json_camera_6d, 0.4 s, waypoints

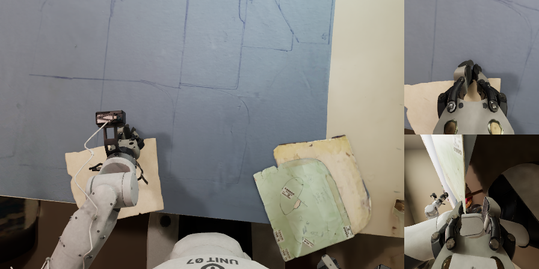R 348 354 836, -39 -72 58, 30 50 82, 44. L -207 -7 862, -4 -54 84, 100 -9 -1, 0. Camera 865, -4 -4 -100
{"right": {"position": [0.348, 0.354, 0.836], "rotation": [0.872, -0.488, -0.019, 0.296, 0.497, 0.816], "gripper": 0.044}, "left": {"position": [-0.207, -0.007, 0.862], "rotation": [-0.086, -0.835, -0.543, 0.995, -0.095, -0.012], "gripper": 0.000}}

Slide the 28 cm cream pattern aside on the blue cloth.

{"right": {"position": [0.348, 0.354, 0.837], "rotation": [0.873, -0.487, -0.019, 0.295, 0.498, 0.816], "gripper": 0.045}, "left": {"position": [-0.207, -0.004, 0.861], "rotation": [-0.086, -0.836, -0.542, 0.995, -0.094, -0.013], "gripper": 0.000}}
